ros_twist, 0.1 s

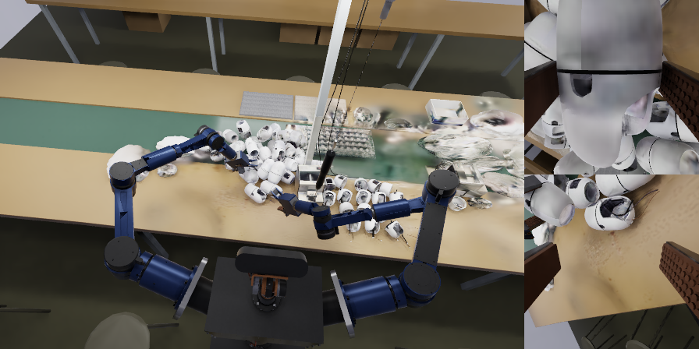R 407 -12 191, 47 48 -74, -47 -57 -67, 75. L 590 120 146, 24 -37 -90, -9 91 -40, 69. Camera -183 19 1285, 55 3 -83, 9 -100 3

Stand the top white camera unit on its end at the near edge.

right_twist: {linear: {x: 0.034, y: 0.032, z: 0.000}, angular: {x: 0.02, y: -0.04, z: 0.01}}
right_gripper: {position: 0.075}
left_twist: {linear: {x: -0.057, y: -0.028, z: 0.005}, angular: {x: 0.01, y: -0.29, z: -0.69}}
left_gripper: {position: 0.060}
